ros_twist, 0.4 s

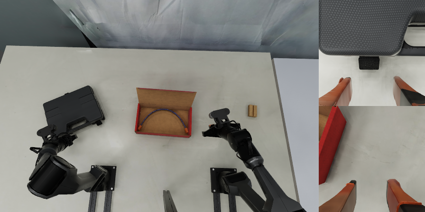R 235 -234 131, 37 9 -92, 25 -97 0, 36. L 160 492 44, 27 12 -96, 47 -88 3, 50. Camera 60 22 971, 31 0 -95, 2 -100 0

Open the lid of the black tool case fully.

right_twist: {linear: {x: -0.002, y: 0.002, z: 0.000}, angular: {x: 0.00, y: 0.00, z: 0.01}}
right_gripper: {position: 0.036}
left_twist: {linear: {x: 0.019, y: 0.013, z: -0.051}, angular: {x: 0.00, y: 0.00, z: -0.02}}
left_gripper: {position: 0.045}
